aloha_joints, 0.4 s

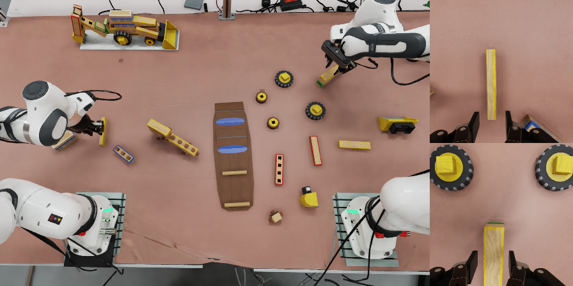R joints -21 27 29 -113 -15 135 -111, 599 -449 98, -4 4 -100, 81 59 0, 44. L joints -19 -19 28 -172 19 155 -14, 314 537 94, 2 -1 -100, 5 -100 1, 38. Camera -49 27 1057, 31 3 -95, 0 -100 -3
[-0.332, -0.324, 0.485, -2.996, 0.336, 2.698, -0.239, 0.43, -0.362, 0.477, 0.499, -1.976, -0.263, 2.356, -1.931, 0.50]

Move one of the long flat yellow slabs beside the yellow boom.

[-0.371, -0.224, 0.519, -2.978, 0.307, 2.760, -0.216, 0.42, -0.362, 0.477, 0.499, -1.975, -0.263, 2.355, -1.931, 0.49]
